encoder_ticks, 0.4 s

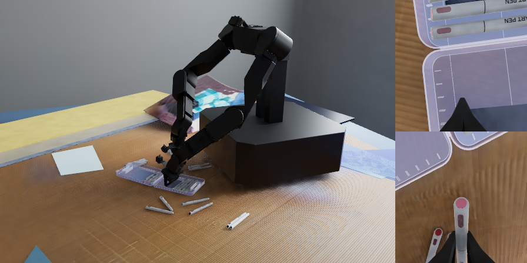R joints -47 11 106 -64 -93 -39 40, 368 -58 55, 0 1 -100, 32 -95 -1, 11. L joints 33 -4 -32 25 -4 -30 -20, 483 96 15, 30 -31 -90, -79 -61 -6, 0. Camera 908 1682 881, -32 -88 -34, -94 35 0
1511,2173,3251,1325,993,1606,2505,11,2421,2002,1678,2337,2000,1712,1815,0

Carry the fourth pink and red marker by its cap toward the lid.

1459,2184,3325,1454,1056,1859,2537,0,2420,2005,1680,2330,2002,1712,1799,0
